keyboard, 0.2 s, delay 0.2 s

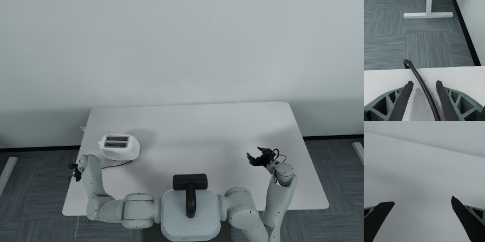R 414 1127 510, -32 56 77, 91 -4 41, 82. L -729 1292 432, -64 77 0, 1 0 100, 36. Camera 1308, -2 84 55, 100 2 0

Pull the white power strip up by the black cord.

L> x36
